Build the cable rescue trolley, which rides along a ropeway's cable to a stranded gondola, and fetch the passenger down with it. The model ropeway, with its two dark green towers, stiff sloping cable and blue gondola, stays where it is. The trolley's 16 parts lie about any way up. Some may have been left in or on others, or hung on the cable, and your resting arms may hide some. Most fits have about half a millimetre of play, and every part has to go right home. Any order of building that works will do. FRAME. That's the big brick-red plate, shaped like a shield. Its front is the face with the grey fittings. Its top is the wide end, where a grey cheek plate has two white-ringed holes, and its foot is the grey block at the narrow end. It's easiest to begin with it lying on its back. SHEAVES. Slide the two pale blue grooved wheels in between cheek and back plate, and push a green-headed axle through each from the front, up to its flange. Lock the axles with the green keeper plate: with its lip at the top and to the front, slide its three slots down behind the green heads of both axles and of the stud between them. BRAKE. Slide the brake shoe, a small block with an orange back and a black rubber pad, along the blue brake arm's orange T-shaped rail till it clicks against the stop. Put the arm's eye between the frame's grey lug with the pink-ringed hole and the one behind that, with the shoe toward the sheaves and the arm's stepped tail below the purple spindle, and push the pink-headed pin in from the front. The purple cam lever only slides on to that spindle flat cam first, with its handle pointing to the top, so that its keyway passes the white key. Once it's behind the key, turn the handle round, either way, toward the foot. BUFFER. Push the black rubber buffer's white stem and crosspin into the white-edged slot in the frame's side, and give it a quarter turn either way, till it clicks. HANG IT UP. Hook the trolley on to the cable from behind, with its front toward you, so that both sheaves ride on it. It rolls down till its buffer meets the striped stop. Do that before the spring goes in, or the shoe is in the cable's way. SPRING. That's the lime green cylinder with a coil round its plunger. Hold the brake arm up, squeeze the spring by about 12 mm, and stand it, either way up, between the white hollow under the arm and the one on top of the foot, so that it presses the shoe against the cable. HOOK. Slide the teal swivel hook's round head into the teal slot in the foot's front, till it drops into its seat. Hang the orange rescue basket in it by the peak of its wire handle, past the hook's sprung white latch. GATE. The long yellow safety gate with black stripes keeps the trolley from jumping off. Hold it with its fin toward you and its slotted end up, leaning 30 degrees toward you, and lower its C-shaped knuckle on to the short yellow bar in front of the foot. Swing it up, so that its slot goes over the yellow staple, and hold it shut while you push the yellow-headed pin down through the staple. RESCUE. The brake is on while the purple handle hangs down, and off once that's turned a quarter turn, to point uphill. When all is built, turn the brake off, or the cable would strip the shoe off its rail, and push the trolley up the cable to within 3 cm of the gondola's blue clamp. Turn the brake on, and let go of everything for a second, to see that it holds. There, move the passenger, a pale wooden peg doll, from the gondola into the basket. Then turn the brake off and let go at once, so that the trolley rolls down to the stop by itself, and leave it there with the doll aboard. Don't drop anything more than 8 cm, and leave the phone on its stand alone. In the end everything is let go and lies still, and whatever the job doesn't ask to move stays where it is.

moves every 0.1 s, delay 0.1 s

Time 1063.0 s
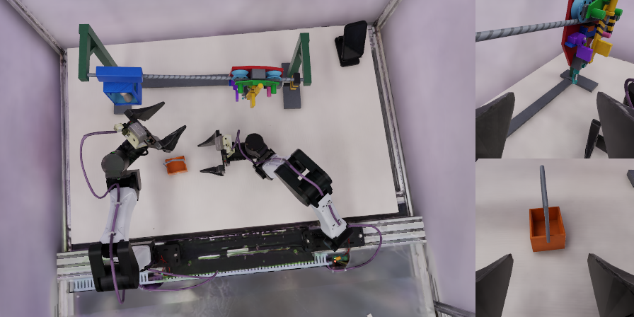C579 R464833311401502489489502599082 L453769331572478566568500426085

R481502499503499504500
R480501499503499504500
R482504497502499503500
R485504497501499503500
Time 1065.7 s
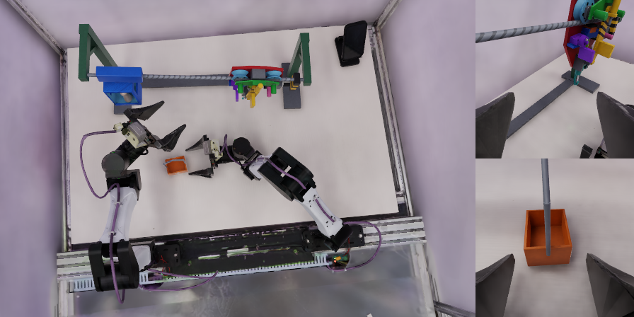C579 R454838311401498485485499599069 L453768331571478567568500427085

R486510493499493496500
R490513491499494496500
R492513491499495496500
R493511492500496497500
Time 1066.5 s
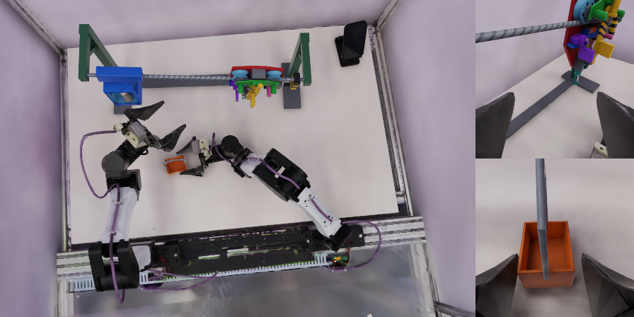C579 R447841309402500480480501598068 L453768331571478567568500427085

R498505497
R500505498
R500504499
R500504499
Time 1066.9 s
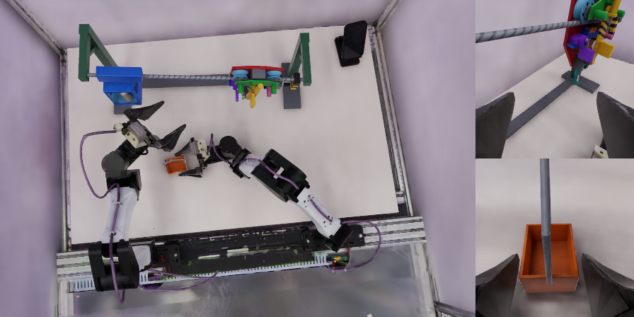C579 R446841308402500479479501598068 L453768331571478567568500427085

R500504499
R500504499
R500503499
hold
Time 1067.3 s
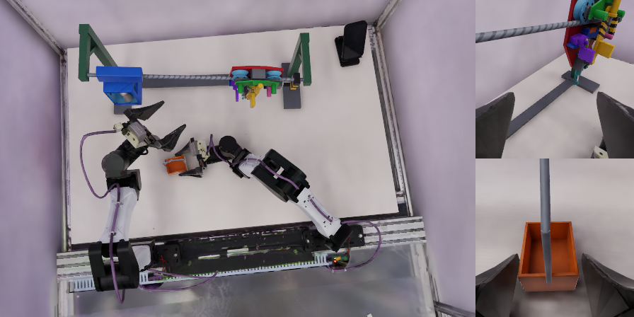C579 R446842308402501479479501598068 L453768331571478567568500427085

hold
hold
hold
R500499500499500500460
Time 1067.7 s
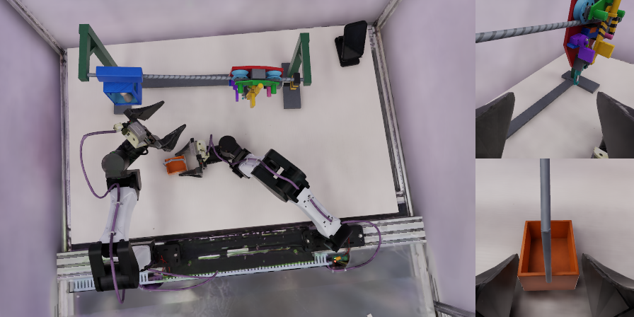C579 R446842308402502479479500598068 L453768331571478567568500427085

R500499500499500500460
R500499500499500500460
R500499500500500500460
R500499500500500500460
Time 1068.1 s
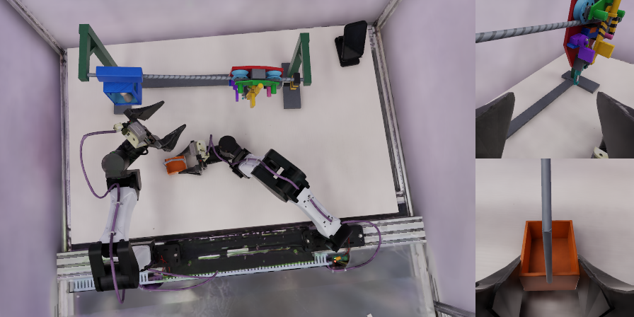C579 R446842308402502479479501598052 L453768331571478567568500427085

R500499500500500500460
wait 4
R503485501
R504470502500501500490
R506459503
R519457509500506501490
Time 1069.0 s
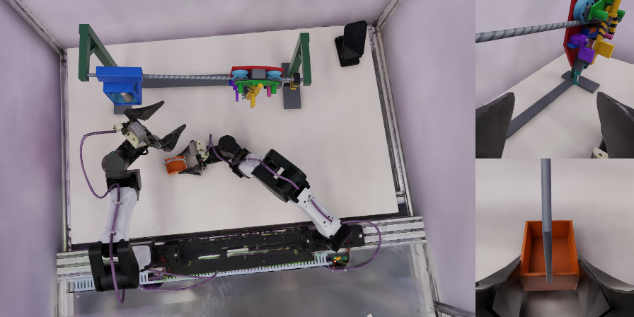C579 R446841308402503479479502598052 L453768331571478567568500427085

R532460516501510502490
R537471517501512501490
R542481525501515501490
R543483527503516502490
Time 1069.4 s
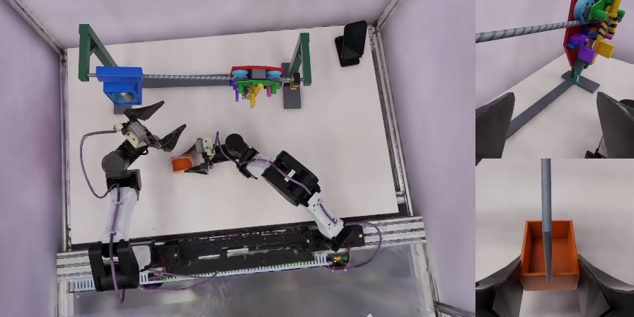C579 R454834309401505484484504599052 L453768331571478567568500427085

R545482525504517503490
R533479520505513504490
R532476521506513505490
R534476523507513505490
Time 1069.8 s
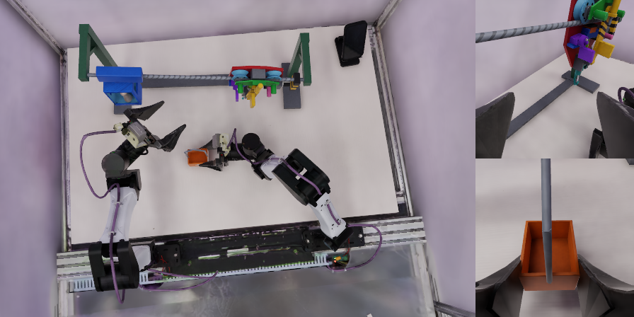C579 R466836315400508497498507600052 L453768331571478567568500427085

R543479523506515504490
R535479521506513504490
R535478522507513504490
R535478522508514504490
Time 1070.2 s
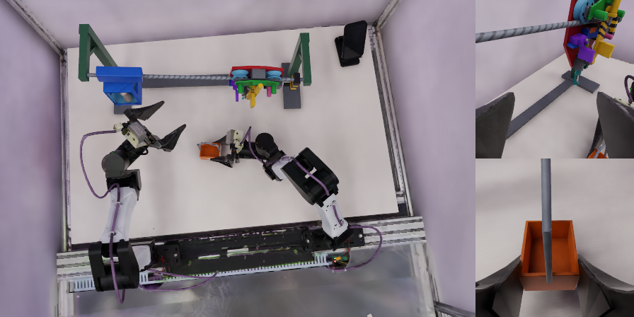C579 R477835320401509510510507599052 L453768331571478567568500427085

R543481522507515503490
R534480519507512503490
R532479527508512503490
R530480531508511503490
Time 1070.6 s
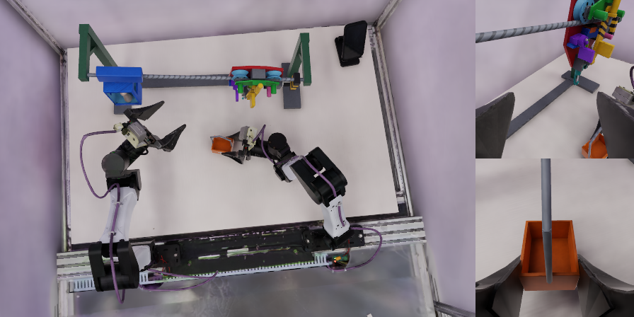C579 R487835325403510521522507597052 L453768331571478567568500427085

R533482533508512502490
R533483539507512502490 L510509501
R530483543507510502490 L519518502501501500500
R522482540507508501490 L523523503
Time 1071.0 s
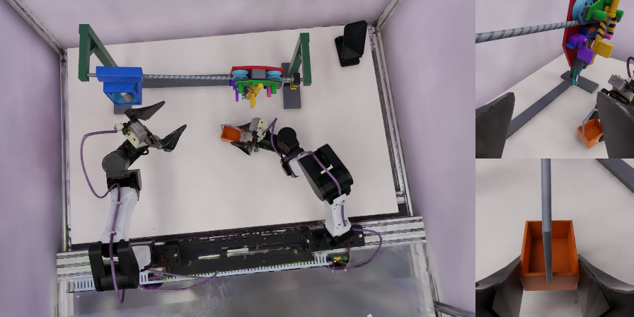C579 R496834336406509533533505594052 L456768331573478565566500425085

R515482535507505501490 L523534506
R510488524505503500490 L520538508499496499500
R508493515 L516532507500495499500
R506495511 L513527507501495499500
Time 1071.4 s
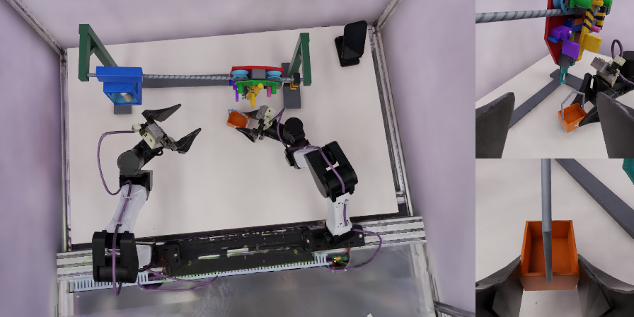C579 R499830345408507538539502592052 L465776331575479563564499423085

R506495510 L509521506503494500500
R506494510 L508520506503495500500
R505495509 L507520504502495500500
R505496507 L504518504501496500500
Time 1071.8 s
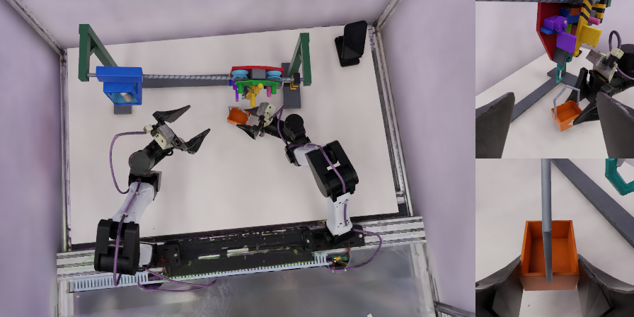C579 R500830347408507539539502592052 L470781332574478563565499424085

R504497506 L503516503501496500500
R505498505 L500512502501496500500
R505497506 L498511501501496500500
R506496508 L497510501501496500500
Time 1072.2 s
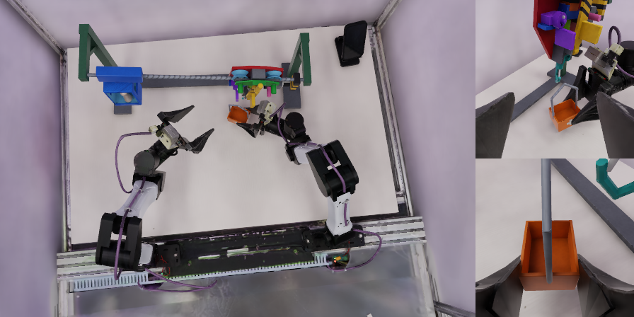C579 R500829348408507539539502592052 L472783333574477564565500424085

R506495511 L496510501500497500500
R506495511 L497510501
R505497508 L497511500
R505498504 L497509500
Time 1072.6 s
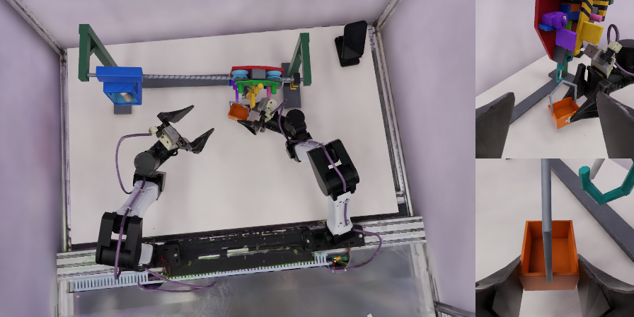C579 R501828350408507539539502592052 L472784333573477564566500425085

R504499502 L498505500
R504498503
R504498503
R504498503
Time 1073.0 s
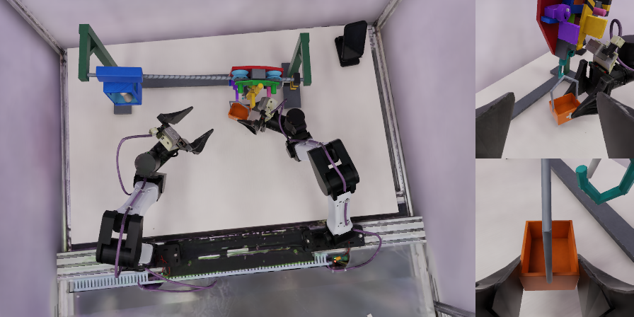C579 R501828351408507538539502592052 L471786333572477566567500426085

R504498503
R502497502
R500497501
R499497500
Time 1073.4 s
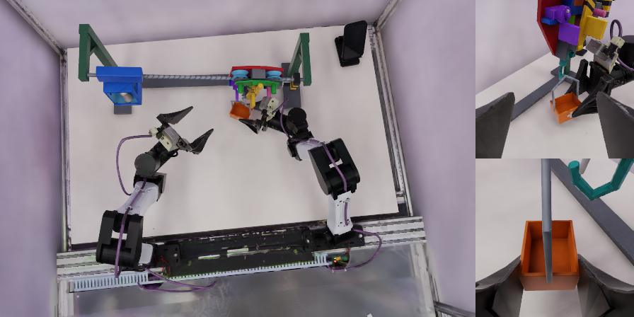C579 R502829351408507538538501592052 L471785333572477566568500426085

R499497500
R499497500
R499498500
hold
hold
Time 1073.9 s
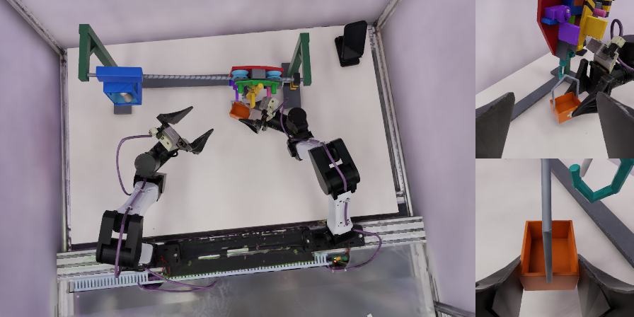C579 R502828351408507538538500592052 L471785333572477566568500426085

hold
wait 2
R502500503
R503500505
R503500508
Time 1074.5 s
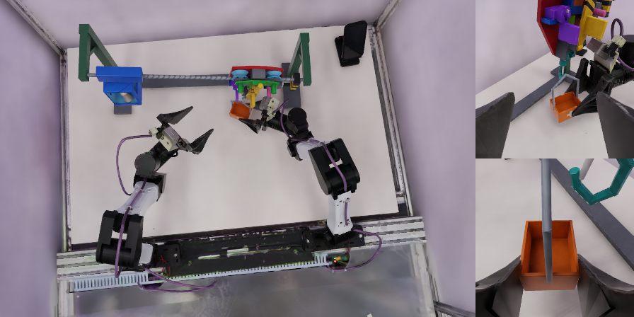C579 R502828352408506538538500592052 L471785333572477566568500426085

R504502509
R505504509
R505506507
R504506504497499499490
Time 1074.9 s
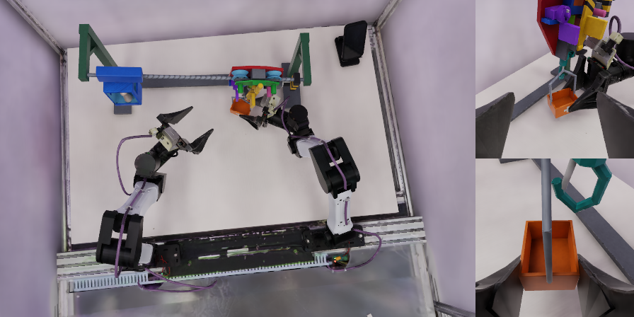C579 R503826355408504539539498592052 L471785333572477566568500426085

R502506501497499499490
R502508500497499499490
R502511501497499499490
R503512502497500499490
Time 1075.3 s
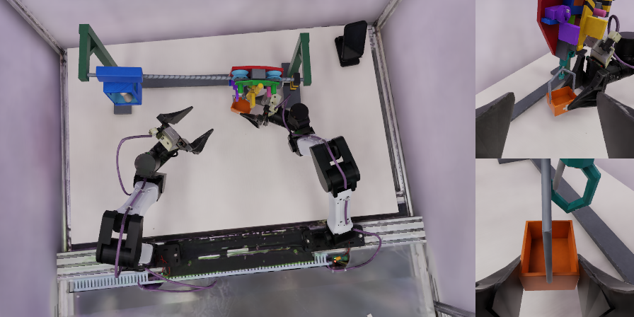C579 R503827356408504538538498592052 L471785333572477566568500426085

R503511504497500499490
R503510504
R503508504
R503510503
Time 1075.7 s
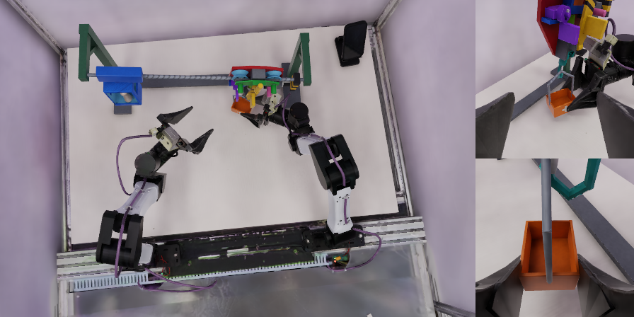C579 R503829357408505538538499592052 L471786333572477566568500426085

R503512502
R503513502
R503514502497500499490
R504516502496500499490
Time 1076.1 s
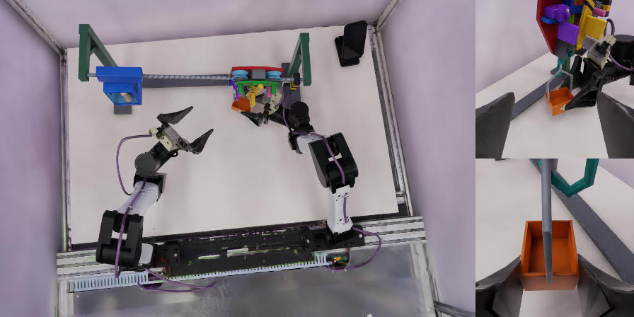C579 R503829358408504538538498592052 L471786333572477566568500426085

R504518502496500498490
R503518500495500498490
R503518499494501498490
R503518498493501498490
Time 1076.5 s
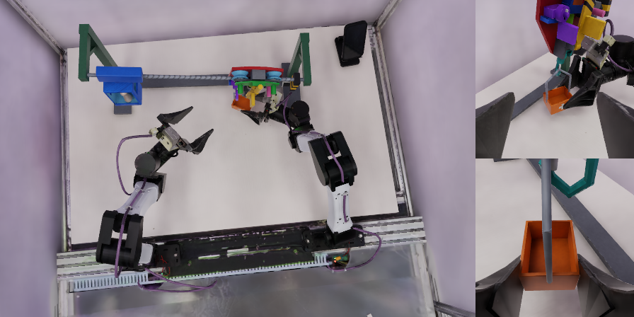C579 R503829359407502537537496593052 L471786333572477566567500426085

R504518497493501498490
R504518497493501498490
R503518497493501498490
R503518497493501498490
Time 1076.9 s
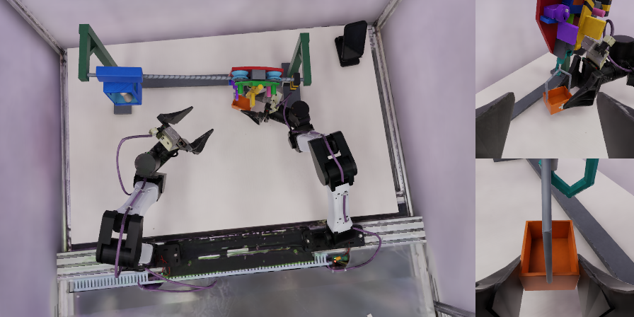C579 R504829359407502538537495593052 L471786333572477566567500426085

R503517497493501498490
R503517497493501498490
R503517497493501498490
R502516497493500498490
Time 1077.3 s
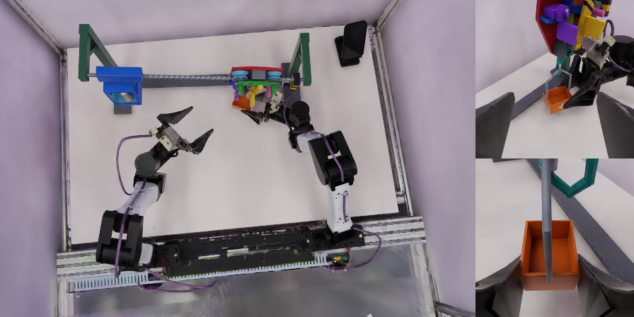C579 R504829359407501538538495593052 L471786333572477566567500426085

R502511498495500498490
R501507500497500499490
R501504502498500500490
R501500504500500500490
R501501505
R502502505
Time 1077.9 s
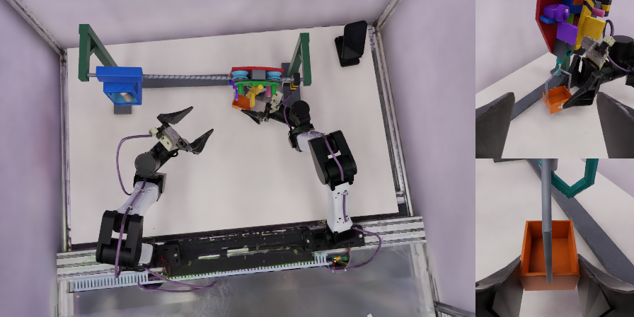C579 R504829360407501537537494593052 L471786333572477566567500426085

R502503506
R503503506
R504504507
R504505507
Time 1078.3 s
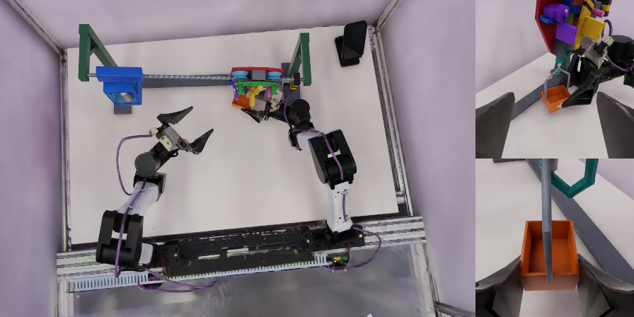C579 R504829361407500536536494593052 L471786333572477566567500426085

R505506507498502499490
R505508506497502499490
R505510505497502499490
R505511505497502499490
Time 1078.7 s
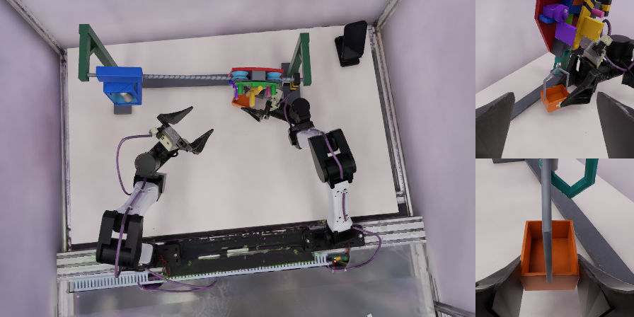C579 R504829362406500535535493593052 L471786333572477566567500426085

R505513504497502499490
R504514502496502499490
R504515501496502499490
R503517500495502499490
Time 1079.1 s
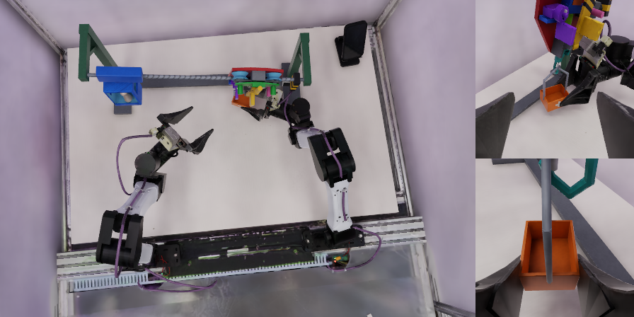C579 R503829362406498535535491593052 L471786333572477566567500426085

R504516500495502498490
R504516500494502498490
R504516500493502498490
R504516500493502498490
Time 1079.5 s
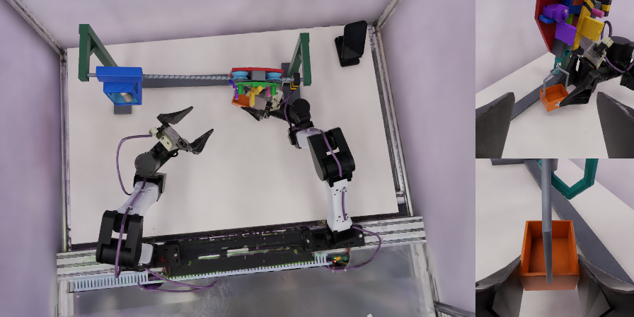C579 R503829362406497535535490593052 L471786333572477566567500426085

R504517500493502498490
R504516500493502498490
R504516500493502498490
R504517500493502498490
R504517500493502498490 L508499502501492499460
R504517500493502498490 L517498503501484499460
R504516500493502498490 L524496505502477498460
R504516500493502498490 L522492508503471498478
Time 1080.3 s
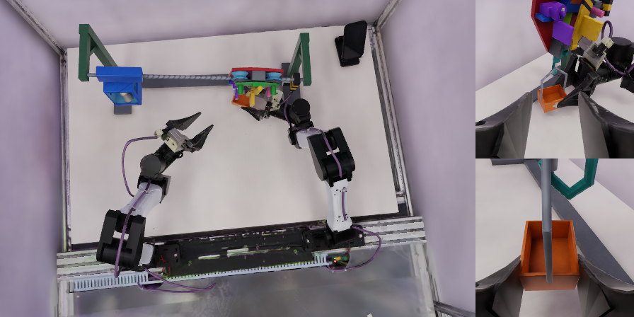C579 R503829362406497535535490593052 L479788332568478570571499430043

R502513499494502498490 L513487512504466498483
R501510498496501499490 L508486515504464498493
R500507498497501499490 L507486517504463498500
R499504497 L508486519504463498500
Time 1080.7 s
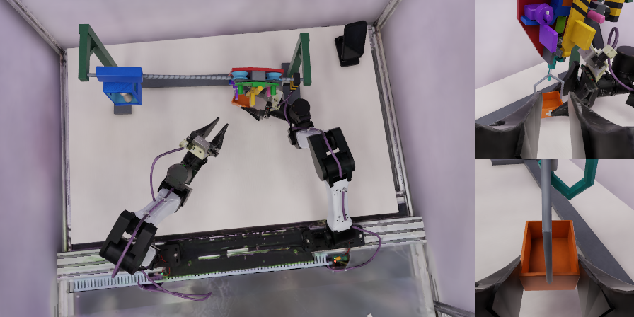C579 R503829362406497535535490593052 L487787331552476582584500446026

R499505497497501499490 L500489517504470498500
R499503496498500500490 L498487514504472498500
R498501496 L496483511505474497500
R498500496499500500490 L502478510506476496500
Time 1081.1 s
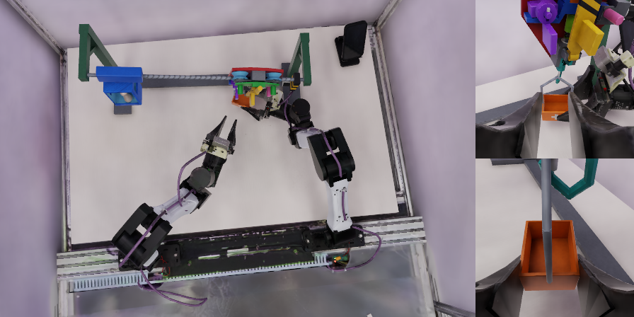C579 R503829362406497535535490593052 L491788336527477593596502472026

R498500496 L504481505506483496500
R499500496 L501485504505485497500
R499500496 L499485504504486497500
R499500496 L503484504504487496500
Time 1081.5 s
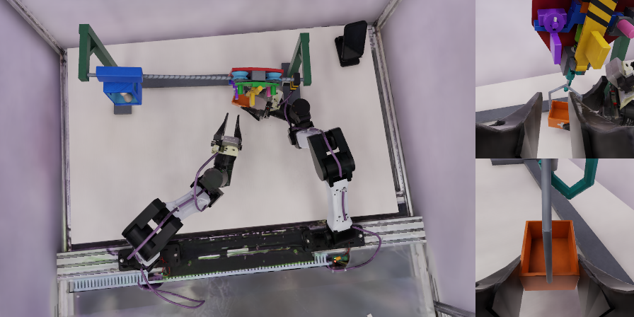C579 R503829362406497535535490593052 L493787336516475596599502484026

R499500497 L507484502504489496500
R499500498 L507487502504489497500
R499499498 L506489502504489497500
L504489501504492498500
